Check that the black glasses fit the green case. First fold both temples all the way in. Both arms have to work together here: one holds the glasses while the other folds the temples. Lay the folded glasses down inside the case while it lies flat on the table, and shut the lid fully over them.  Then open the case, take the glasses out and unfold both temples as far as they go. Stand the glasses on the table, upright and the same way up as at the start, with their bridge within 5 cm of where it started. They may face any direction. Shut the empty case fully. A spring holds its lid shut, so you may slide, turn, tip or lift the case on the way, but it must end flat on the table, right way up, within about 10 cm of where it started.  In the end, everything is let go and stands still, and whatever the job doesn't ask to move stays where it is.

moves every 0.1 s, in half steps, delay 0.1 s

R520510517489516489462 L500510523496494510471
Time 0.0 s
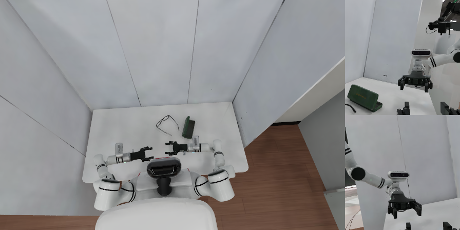C561 R481794347400508500501515599059e563762299 L461795339598507520521483404059e406762287

R541522532474532477463 L502520547492486520471
R557532539472542472474 L503524557492482523481
R558534538473542470492 L502526555492482523500
R557532537473540470500 L502526555492484523500
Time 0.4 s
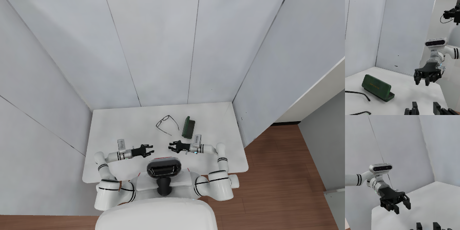C561 R489798353405524518525530592023e567763288 L461799349594521528532481407031e409764284

R555530538473538470500e539484455 L502526555492484523500
R557530539474538469500e541482470 L502524555492484523500e504504487
R560530539474538469500 L503524557492484523500e499502490
R560530539474538469500 L497524557493482524500
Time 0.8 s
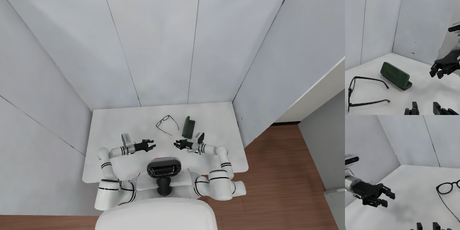C561 R499803361420548535556541572022e573761280 L461804360585537536545481413031e413765283

R558528538474538469500 L495526557493482524500
R555526541477536469500 L502524555493484524500
R552524538477534469500 L503522557493486524500e490494518
R551524537474534469500 L504520558493486524500e483490523
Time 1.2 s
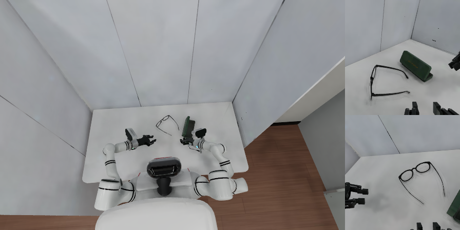C561 R511810368444571543582539543022e574760284 L461809371573553543559483421031e414765285

R547522538473534470500 L493520561493484524500
R548520539473536470500 L495520562494484525500
R548520539472536472500 L502520558493486524500
R545520539472534472500 L506520557493486524500e497478554
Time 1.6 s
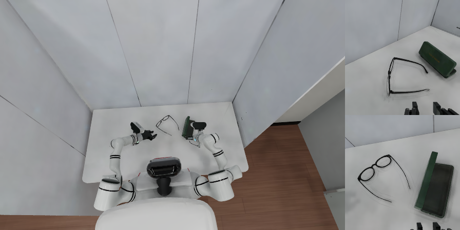C561 R523815375472588537596526511022e569759301 L460814383557567547570489430031e414763291

R545518539472534472500 L504518558492486525500e496472561
R544518538473536473500 L495516562493486527500
R544516538473536473500 L496516564494486525500
R523508523484520484500 L506508537499494516500
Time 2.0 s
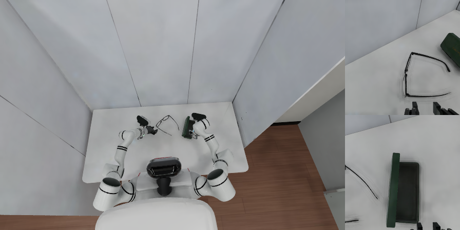C561 R534821383499598521598505480022e560752319 L460819394539579547580497440031e415758302

R500494511497504494500 L509498514e499488516
Le490494504
L496498501
hold
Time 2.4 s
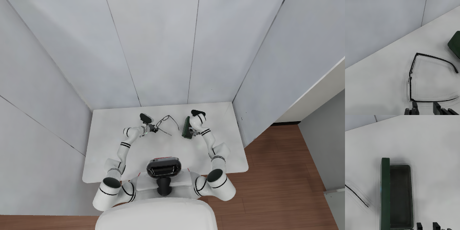C561 R535821385504598517597500475022e556748325 L461820397535581547580500441031e417756307

hold
hold
hold
R493528513 L503514517508500491500
R487554524500498500500 L506526534518498484500
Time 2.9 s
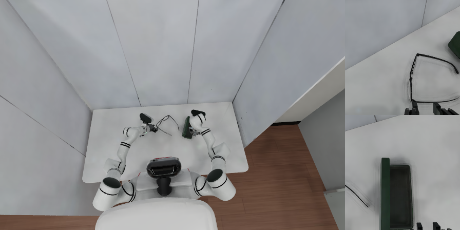C561 R535821385505598517597500475022e555747325 L461820398536580549580501440031e417756306

R482552521 L502526530518494484500
R482548518 L509526534518496484500
R485552518 L513528541520498483500e500492511
R489534511 L509518528513496487500e496490516
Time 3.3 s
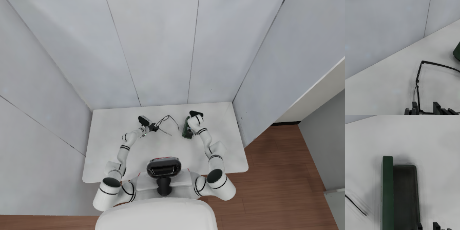C561 R533832389505599516597499475022e550746327 L462826404543569559580501440031e418757304

R490526507 L507510530506494494500
R494528506 L513514530
R496528499 L521514524
R494512503501498501478 L517502514503500497469
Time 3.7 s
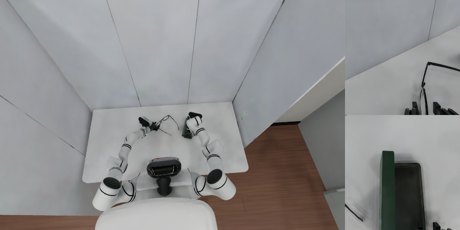C561 R533839390505598517597499475022e547746328 L463831409544565562581501442031e420755309

R496504501501498501478 L509496506500500497469
R496500501500498500488 L503496503500500500481
L503496503
L500496503
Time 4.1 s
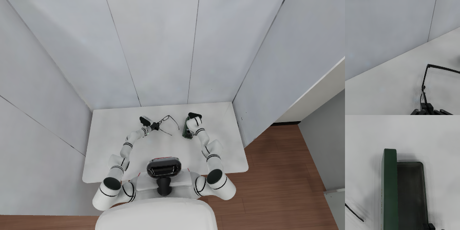C561 R532840390505598517597499476003e546746328 L465831410544565562582500442004e422753311

L499500501
hold
hold
L501496501
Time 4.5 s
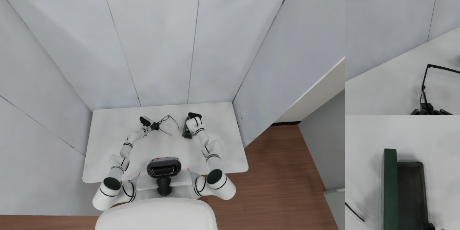C561 R532840390505598517597499476003e546746328 L465831410544565562581500442004e422753311

hold
R500476500 L497482489
R500452500 L493464476
R506464503 L489476480
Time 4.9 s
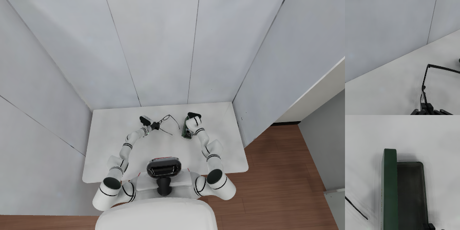C561 R531836390504598517597500477003e547746328 L466827410545564563582499443004e420754309

R511490500e516494504 L486500492e479500493
R508500497e511496503 L496504496e487496501
R507498501 L497496503
R506498503 L500496503
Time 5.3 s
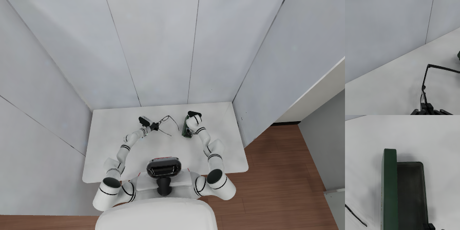C561 R531834390504599517597500477003e549745329 L464826408544565562581500442004e416756306

R506500503
hold
hold
hold
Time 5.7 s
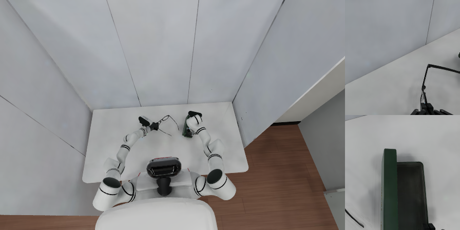C561 R532834390505599517597499477003e549745328 L464826408544564562582500442004e415756306

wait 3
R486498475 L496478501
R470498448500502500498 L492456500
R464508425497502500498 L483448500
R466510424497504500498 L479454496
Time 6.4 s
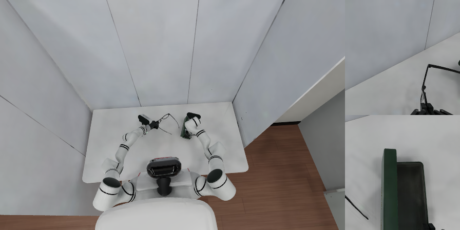C561 R528832385504598518597500475003e551749325 L464819408545564563582500442004e413755306

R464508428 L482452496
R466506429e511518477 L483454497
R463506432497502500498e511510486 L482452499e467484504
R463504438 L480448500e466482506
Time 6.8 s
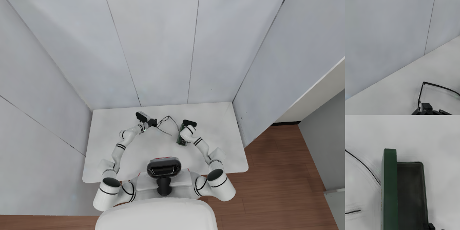C561 R520833371504598518596501473003e551754318 L462808408545564562581500442000e409754305

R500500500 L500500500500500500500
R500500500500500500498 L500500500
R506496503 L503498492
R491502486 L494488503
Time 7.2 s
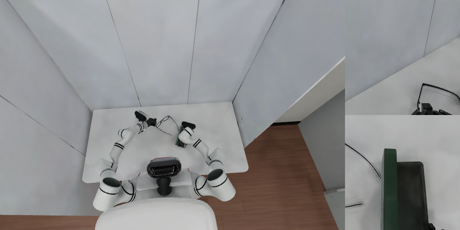C561 R519833369505598518596500472003e552755318 L462805407545564562581499442000e406753305

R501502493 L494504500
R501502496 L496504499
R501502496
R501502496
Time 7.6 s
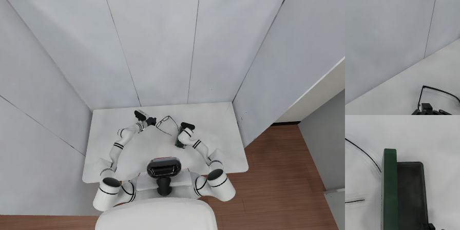C561 R518833368505598518596500472003e551756317 L461804407545564562581499442000e406753305

R479502476 L496514490496500504530
R457502455499502499498 L494526483492502509530
R448502448 L497528480490502507524
R448502451499502501498e486498506 L500528480490502507506
R448502451e486494511 L499530479492502509500
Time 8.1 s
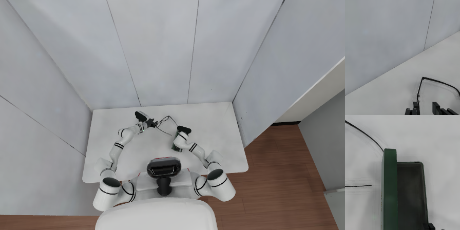C561 R511833360506598517595500470003e548757315 L460809404542569559581500442029e406753306

R453498459 L500528480492502509500
R448498465500500500498 L500528480490502507500
R436500462e458492511 L501528479490502507500
R440500466499500501498e462486519 L501526479490502507500
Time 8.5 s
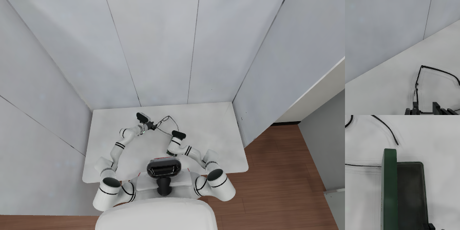C561 R501834351506598516595500468003e543757316 L459815400539575554581500441029e406752306

R439500476 L503526480490504507500
R433500479500502500498 L500528480490504507500
R428500476 L501528479492502506500
R428500479 L504514487
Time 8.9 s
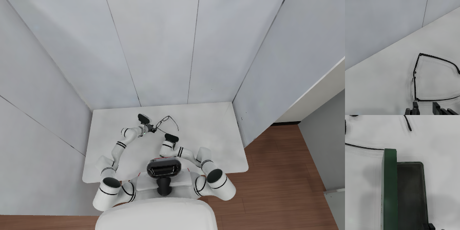C561 R489834346506599516594500466003e534753319 L458820396536580548580500440029e407752308

R432500486501500499498e438438545 L504504496
R434496490e436434538 Le494492506
R458494500 Le493492507
R467500502
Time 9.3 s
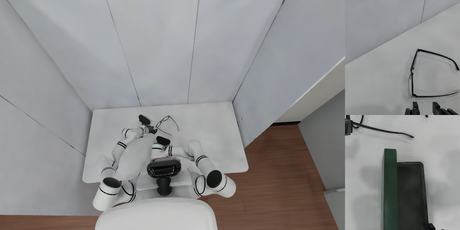C561 R476835342506599515594499466003e522743325 L459822395535581546580500440029e407752308

R470508496
R466506494
R475504497
R483502497
